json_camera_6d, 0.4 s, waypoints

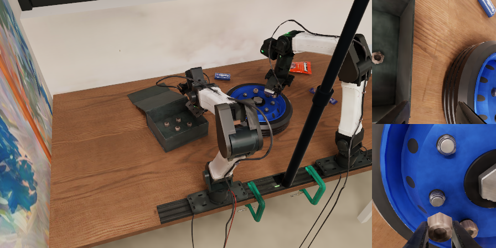R 372 -128 1239, 0 72 70, -86 -36 36, 20. L 67 -77 1147, 13 4 99, 74 -67 -7, 39. Camera 912, 0 -71 -70
{"right": {"position": [0.372, -0.128, 1.239], "rotation": [-0.513, 0.597, -0.617, -0.859, -0.361, 0.364], "gripper": 0.020}, "left": {"position": [0.067, -0.077, 1.147], "rotation": [-0.659, -0.744, 0.113, 0.741, -0.668, -0.071], "gripper": 0.039}}

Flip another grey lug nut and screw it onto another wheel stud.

{"right": {"position": [0.373, -0.125, 1.243], "rotation": [-0.489, 0.608, -0.626, -0.872, -0.330, 0.361], "gripper": 0.013}, "left": {"position": [-0.009, -0.064, 1.184], "rotation": [-0.995, 0.010, -0.103, -0.056, -0.890, 0.453], "gripper": 0.039}}
